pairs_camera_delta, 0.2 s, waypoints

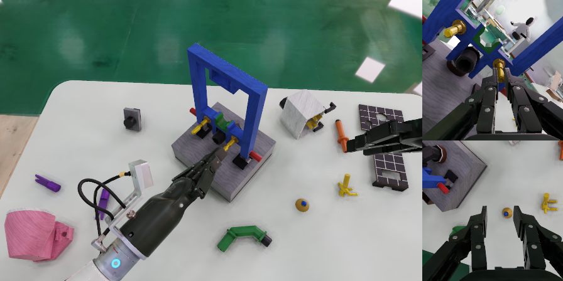R 274 13 473, -33 20 92, 94 18 30, 34. L 16 28 545, 66 -66 36, 51 4 -86, 9. Camera 651, -3 -49 -87

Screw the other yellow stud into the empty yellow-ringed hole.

R: position x=+0 y=+1 z=+0 rotation rx=-0.7 ry=+0.3 rz=+0.6 grip=+1 | L: position x=+0 y=+1 z=+2 rotation rx=+14.7 ry=-15.0 rz=+8.4 grip=-9
